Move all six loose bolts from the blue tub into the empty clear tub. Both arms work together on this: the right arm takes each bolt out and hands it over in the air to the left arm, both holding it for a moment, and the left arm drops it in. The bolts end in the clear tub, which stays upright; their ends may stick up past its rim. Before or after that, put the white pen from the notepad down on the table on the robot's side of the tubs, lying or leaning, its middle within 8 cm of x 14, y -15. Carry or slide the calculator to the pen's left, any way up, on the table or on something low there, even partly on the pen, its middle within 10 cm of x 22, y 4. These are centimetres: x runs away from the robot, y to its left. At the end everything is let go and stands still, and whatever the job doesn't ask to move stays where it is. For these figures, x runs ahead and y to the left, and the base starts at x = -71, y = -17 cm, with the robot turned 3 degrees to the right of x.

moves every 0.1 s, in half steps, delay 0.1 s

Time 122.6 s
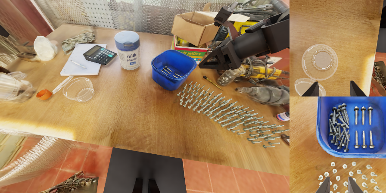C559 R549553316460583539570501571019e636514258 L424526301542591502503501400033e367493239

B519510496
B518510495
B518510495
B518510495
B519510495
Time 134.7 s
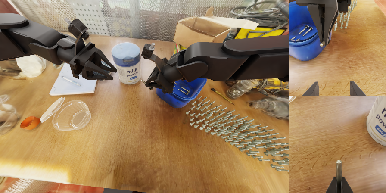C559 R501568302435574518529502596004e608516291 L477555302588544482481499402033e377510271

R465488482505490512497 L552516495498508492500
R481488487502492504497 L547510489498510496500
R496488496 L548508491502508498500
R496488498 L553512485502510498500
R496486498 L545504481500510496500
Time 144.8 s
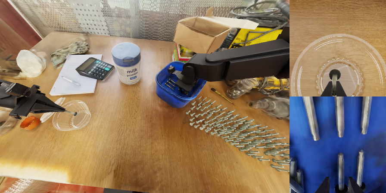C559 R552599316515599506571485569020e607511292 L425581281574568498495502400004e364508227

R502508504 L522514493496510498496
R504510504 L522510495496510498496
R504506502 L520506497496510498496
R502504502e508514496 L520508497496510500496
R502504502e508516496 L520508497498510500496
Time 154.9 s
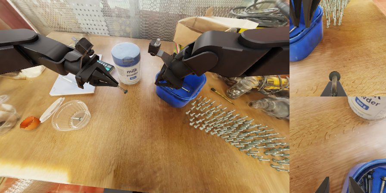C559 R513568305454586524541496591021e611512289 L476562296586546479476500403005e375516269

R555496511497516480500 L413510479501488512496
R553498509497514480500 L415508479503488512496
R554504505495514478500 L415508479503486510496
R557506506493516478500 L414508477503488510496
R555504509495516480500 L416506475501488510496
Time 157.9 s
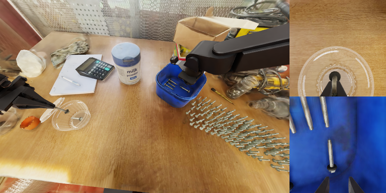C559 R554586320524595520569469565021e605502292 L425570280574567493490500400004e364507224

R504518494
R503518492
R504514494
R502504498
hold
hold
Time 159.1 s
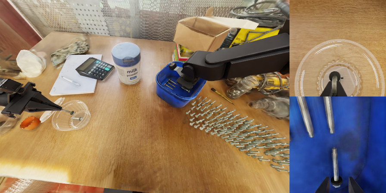C559 R555595320525595519569469566021e604507293 L425577281574568497495502400004e364507226

R502516502e510526497 L524526496498510498496
R500514500 L526522496496510498496
R504504506 L526518498498510498496
R504502508 L524510498498510498496
R504508504 L522506497498510498496
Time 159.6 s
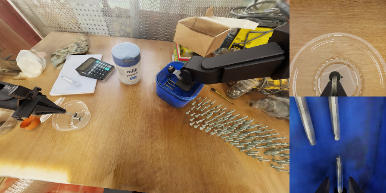C559 R555599321526595518568469567021e604512294 L425582280573568497495502400004e364508227

R504508502 L524502500498510498496
R504504502e512514493 L522504499498510498496
R504504502e512514493 L524502500498510498496
R504504498 L522504501498510498496
R504502498 L518502499498508498496
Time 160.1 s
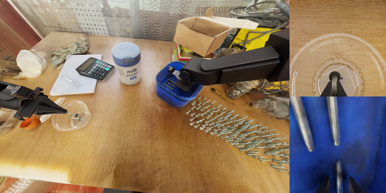C559 R555601321526595519568468566021e605514294 L427582280574567496493501400004e364508229

R504502498 L508500497
R504502498 L504498498
R504502498
R504502498
R504502498
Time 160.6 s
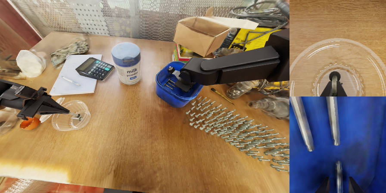C559 R555601321526595519568468566021e605514294 L428583280574567494491501400004e364508231

R504502498
R504502498
R504502498
R504500498
R504500498498500502480 L500498500500500500530
R504500498498500502480 L500498500500500500530
R508498499498504500493 L500498500500500500522
R506498500
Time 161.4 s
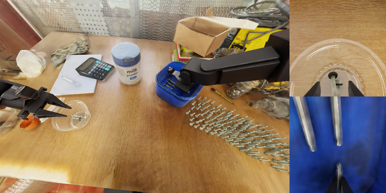C559 R555601321525595519567469567005e605515294 L428583280574567493490501400031e364509231

hold
hold
hold
R498476498 L500474500500502496500
R496454496 L500452500499502492500
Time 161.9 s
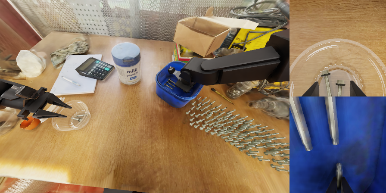C559 R556601321526595517568469566005e605514293 L428583279574567492490499401032e364509231

R490418501 L509438515503500490500
R484386505506494502496 L513436523505500490500
R483382509511490509496 L521456523503500492500
R486398503509486515496 L530472528504500494500
R494410498507486516496 L534482528504502496500
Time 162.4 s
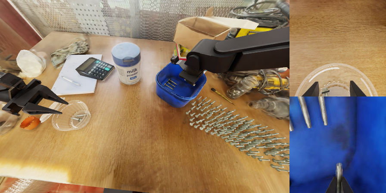C559 R555584320523596517568472567005e609504289 L434572280579560488487498401032e364509231

R484410497509482521496e533436454 L542480529504502494500
R468408496512478529496e533440452 L550478531504502492500
R451432489514476527496 L554478531502504492500
R434466476510478527496 L554476527502504492500
R446486471503482516496 L535482520504502496500
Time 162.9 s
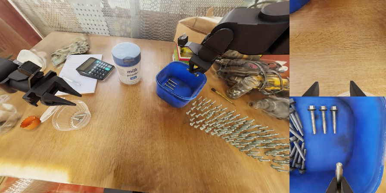C559 R549568320498597525564482575005e617496280 L445568286582555486485498401032e366511241

R442496468503480516496 L533484516502502496500
R428496467505478522496 L539480522502502494500
R434496464501480518496 L537484520502504496500
R433496462501478518496 L537482520502502494500
R426492467506476524496 L539482522502500494500
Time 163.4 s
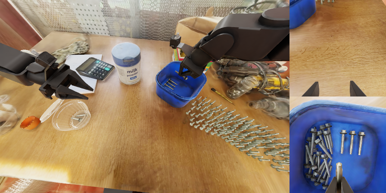C559 R536568315479594527557490582005e617500281 L455566290584552484482499402032e368512251

R436496466503480518496 L535484518502502494500
R436496464503480518496e487532521 L539482518502504494500e512512533
R424492465505476522496e485538523 L541482521502502494500
R436494466505480518496 L537484520502502494500
R436494466505480518496 L535486520500502494500
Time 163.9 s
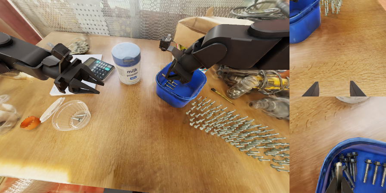C559 R521568310458587525546497589005e615508285 L465563294586547482480499402032e371515259

R428490464507478524496 L538484526
R438494466505480518496 L534486524502500496500
R435496462505478518496 L536482524502502494500
R428488464507478524496 L538480532502498494500
R442494466503482518496 L534482528
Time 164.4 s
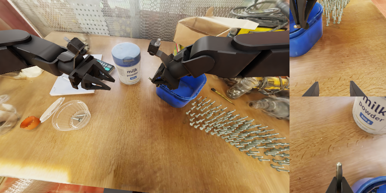C559 R506568305440577522535500594005e611514289 L474561297588543479478499403032e375516268

R452494471503484514496e479534515 L538486524502500494500
R455490479507484516496e481532513 L546486525502500494500
R465492482503488512496 L535490520
R481494489502494502496 L531498508
R494490500 L527504510
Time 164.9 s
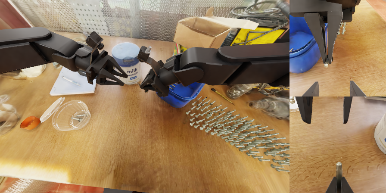C559 R497568299430569516524502597005e607522292 L485559300589540478476500403032e380518277

R492490499 L532504502500500498500e513520519
R492490499 L526502494e511518513
R492490497 L520500497
R494490498 L514498501
R498492500 L516498497
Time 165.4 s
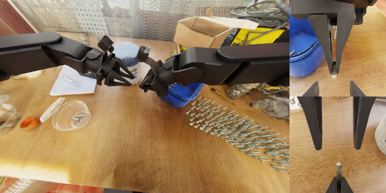C559 R496568299430569516524502597005e607522293 L490562301589540478477499403032e383522280

R498492500 L516500497
R498494500 L514502497
R498494498 L514504497
R500494500 L510504497
R500496502 L506500500
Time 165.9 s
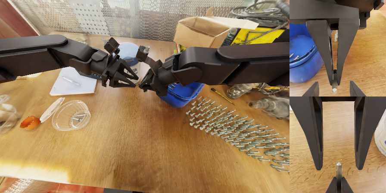C559 R496568299430569516524501597005e606522293 L494563300589539478477499403032e385523282

hold
L500498504
L500498504
L500498504
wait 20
L500498500500500500467
L500496500500500500467
L500496500500500500481
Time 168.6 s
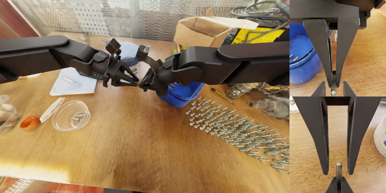C559 R496567300430569517524501597005e606521293 L495563300589539478477500403011e385523283

hold
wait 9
R500498500500500500516
R500496500500500500516
R502498500500500500513
hold
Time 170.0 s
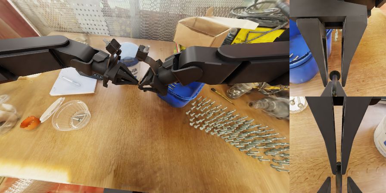C559 R496567300430569517524501597018e606521293 L495563300589540479477500403004e385523283

hold
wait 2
R525498508498508496500 L478490503
R547498517496514492500 L456480509
R570498526493520490500 L433486510502494504496
R580496535495526490500 L414496503502488508496
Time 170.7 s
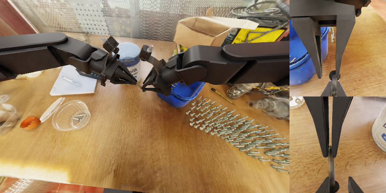C559 R502566302433572520530501596020e610520289 L491561298588540474472500404004e383521280

R580502531493526488500 L406502500503484510496
R572500521493520488500 L415504487503488510496
R570496522493518490500e541496457 L417506481503490510496
R576500523491522491500e543498453 L415508479503490512496
R543498515496516498500 L441504490501490508496
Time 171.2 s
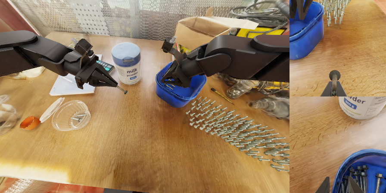C559 R521566309446579529548501588020e621516280 L473562295586547480478500402004e374517267

R543508511494514494500 L443504488501492508496
R555508517491516491500 L433508480502494508496
R574508527491524491500 L413510481503488512496
R569520538493524490500 L409508480501486512496
R550536533494518492500 L412510477501488512496
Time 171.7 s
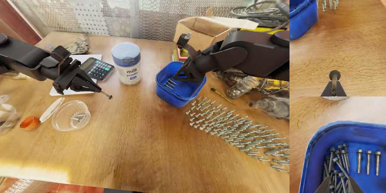C559 R534568314456584532560501580020e627516273 L460565291583553483480500402004e369514254

R542548529494516492500e506522494 L417508479501488510496
R528560524494514494500e498534502 L417508479503486510496
R513576517492510499500 L415508479503486512496
R503572514494506498500 L412510477501486512496
R501564508494504496500 L419510481501486510496
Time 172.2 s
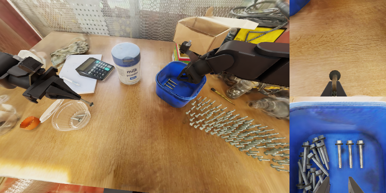C559 R539579320462586535567499575020e627519273 L443567285579560487483501401004e365511240

R498554502494502496500 L427508483499488508496
R500544502494502498500 L437506484499488508496
R500538502 L445504487501488508496
R500532500 L453502487500490506496
R500526496 L459502489500490504496
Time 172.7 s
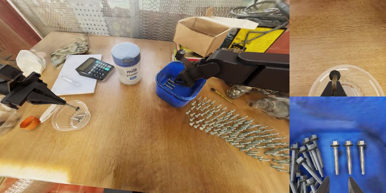C559 R539586322463586534567499574020e625523275 L433569282576564489485500401004e364509232

R500520494 L463502490500490504496
R500518494 L463500490500490506496
R500516494 L463500490500490506496
R500516494 L465498490500490504496
R499516492 L465498492500492504496
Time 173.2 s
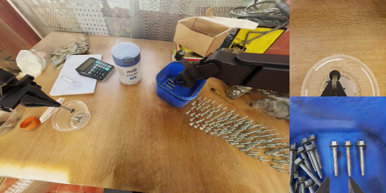C559 R539587322463586534567500574020e625523276 L429570281575566490487500401004e364508228

R500512494 L467498492500492504496
R500506498 L476496496500490502496
L478498495500492502496
L480498495500492502496
L480498495500492504496
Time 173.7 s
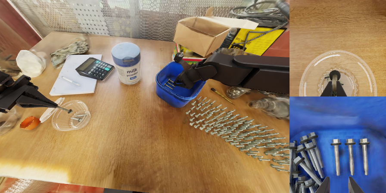C559 R539589321463587533567501574020e624524276 L427570280575566490487500401004e364508227

L482496495500492502496
L484494493500492500496
L486498495500494502496
L492498499
hold
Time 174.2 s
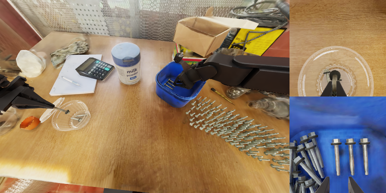C559 R539589321463587533567501574020e624525276 L425570280574567493490500401004e364507224

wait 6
R500504500 L508514499
R498510500500498500500 L514530497
R496520502500494500500 L519544489
R496524504500494498500 L527548484496506498496
R500516504 L523532487496506498496
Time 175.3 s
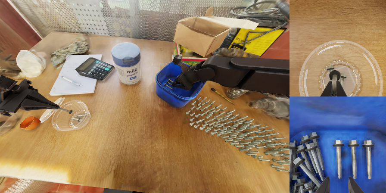C559 R538592322462587532565500576020e624526277 L425576281573568497494503400004e364507225

R496516504498496500500 L521526489496508498496
R494518504500492500500 L520526495498508498496
R500520506 L520524493496508498496
R500518502 L524512496496508496496
R498514504 L524506498498508496496
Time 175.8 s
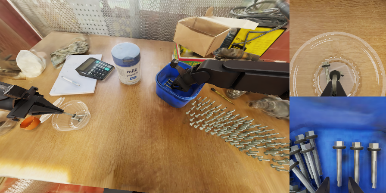C559 R537596322461587530562500578020e622527278 L424581279573568497495502400004e364507226

R496514502 L524506500498510496496
R498510502 L522506499496510498496
R498508502 L522506499496510498496
R498510504 L524504498498508496496
R498508502 L518502499498506498496
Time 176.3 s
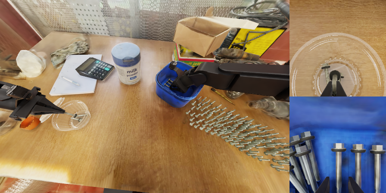C559 R537599323461587530562500578020e621529279 L426581280573568496493501400004e364507227

R500508500 L508500498
R500506502 L506498500
R500504500 L504498500
hold
hold
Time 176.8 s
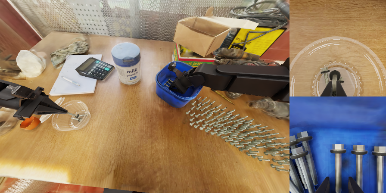C559 R537601323462587530562500578020e621530279 L427582280574567494491501400004e364508229

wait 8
R498500500500500500480 L500498500500500500530
R498500500500500500480 L500498500500500500530
R502500500500500500493 L500498500500500500523
R506500500 L500498500500500500505
R506500502
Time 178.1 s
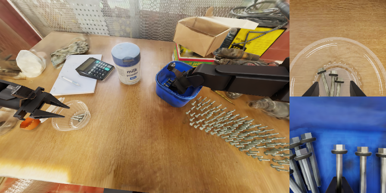C559 R536601323461587530562500579005e620530280 L427582280574567494491501400033e364508229

R504500502
R504500500
R508478498 L502470500500502496500
R512456493 L502442500499504492500
R514426495 L515442521505502492500
R506402500 L530452530505500492500
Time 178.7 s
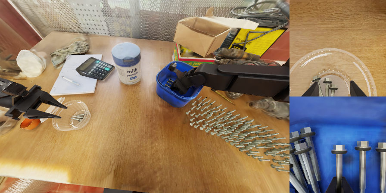C559 R538600321463589528562501578005e622529278 L429576278577563489488498401033e364508229

R492396506508498505496 L532468524504504496500
R488396503508494507496 L538476528504504496500
R490398499509490509496 L542480529504502496500
R492390504511492509496e520470475 L546484529504504496500
R494418506508494507496e515482481 L531484520
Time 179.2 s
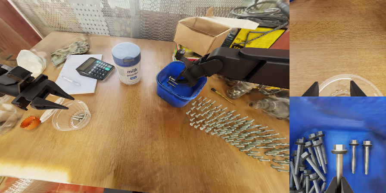C559 R540583321461588528561502579005e626521275 L439570283580559488486498401033e365510236

R469428492511488513496 L533484520504502498500
R456432477509484513496 L544480525502500496500
R448420475511480515496 L550482525502506496500
R438434474515480515496 L550484525502506494500
R428458469513482515496 L546484527504502496500
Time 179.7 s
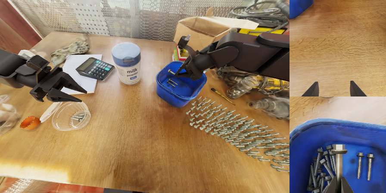C559 R534572319451582528554504584005e627520273 L450567288582556485483499401033e366512246

R415472453511478515496 L546484525502502496500
R440480464507482510496 L529486516
R443484461505482510496e483524519 L531488516502502498500
R436482464509484513496e477530523 L538486524502500498500
R417484449507480518496 L550482525504504496500
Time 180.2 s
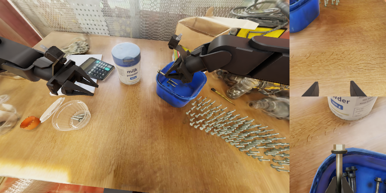C559 R519569313439575527544503590005e622523278 L461564294584552484482499402033e369514256

R439482458505482512496 L533486518502504496500e512514531
R446480463507484510496 L529486518502502496500e512514527
R440480464509484513496 L538486528502500494500
R421484447507478516496 L548486531
R429486448507478514496 L556486533502502496500
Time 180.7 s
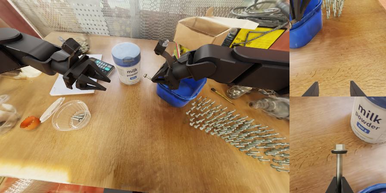C559 R506568307430568524534502594005e616529284 L471562297585549481479499402033e373517264

R443486457507482510496 L558482532502502494500
R462488468504488506496e477522515 L546486529
R476486475502492504496e486516507 L539498518
R489482483500496506496 L533506512502498500500
R493476490504496504496 L532510502
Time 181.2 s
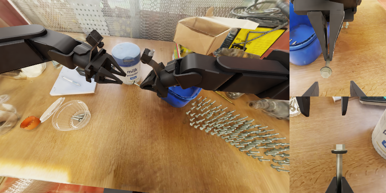C559 R497570301426564519526502597005e610535288 L484560301587545480478500403033e379519276

R496478492 L524510500
R496480492 L518510497
R496480492 L514510497
R496482494 L514512495e506516508
R498486496 L512510495e506516506
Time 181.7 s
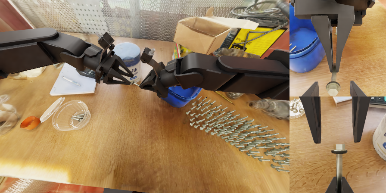C559 R496568300425563518525501597005e610535288 L489562301587545480477500403033e382521280

R498490500 L514506497
R498492502 L512502501
R498494502 L512504499
R498494502 L506502500
R498494500
